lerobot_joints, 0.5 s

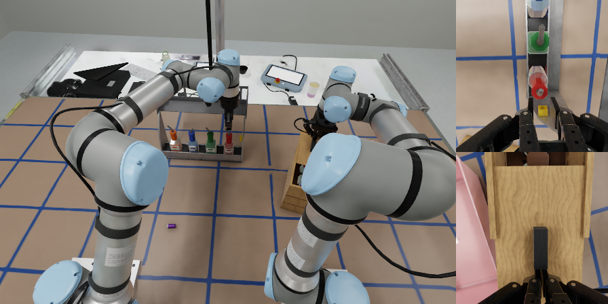R joints 73 -78 97 -110 -90 179, 579 -410 196, 0 1 -100, 28 96 1, 4. L joints -114 -125 -61 -84 89 -113, 621 -50 220, -1 -1 -100, 100 -2 -1, 26. Camera -110 -63 949, 63 1 -78, 4 -100 1
{"right_j1.pos": 73.3, "right_j2.pos": -78.1, "right_j3.pos": 96.7, "right_j4.pos": -109.6, "right_j5.pos": -90.0, "right_j6.pos": 179.3, "right_grip.pos": 5, "left_j1.pos": -114.0, "left_j2.pos": -125.2, "left_j3.pos": -60.7, "left_j4.pos": -83.6, "left_j5.pos": 88.8, "left_j6.pos": -113.1, "left_grip.pos": 29}

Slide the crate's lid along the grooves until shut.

{"right_j1.pos": 73.2, "right_j2.pos": -83.7, "right_j3.pos": 103.4, "right_j4.pos": -110.8, "right_j5.pos": -90.0, "right_j6.pos": 179.2, "right_grip.pos": 5, "left_j1.pos": -114.0, "left_j2.pos": -125.2, "left_j3.pos": -60.7, "left_j4.pos": -83.6, "left_j5.pos": 88.8, "left_j6.pos": -113.1, "left_grip.pos": 29}
